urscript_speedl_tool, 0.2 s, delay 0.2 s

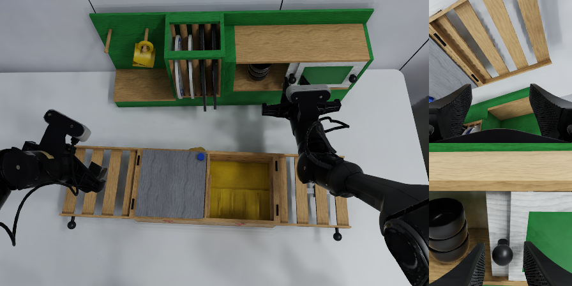R 175 649 383, -6 23 97, 100 1 6, 31. L -259 638 191, 18 93 33, -88 0 47, 70. Camera 799, 0 94 35, 100 0 0

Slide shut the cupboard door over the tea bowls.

speedl(in_tool([0.005, -0.137, 0.008, 0.00, 0.00, 0.00]), a=5) # right
rq_move(177) # right
speedl(in_tool([0.000, 0.000, 0.000, 0.00, 0.00, 0.00]), a=5) # left
rq_move(77) # left
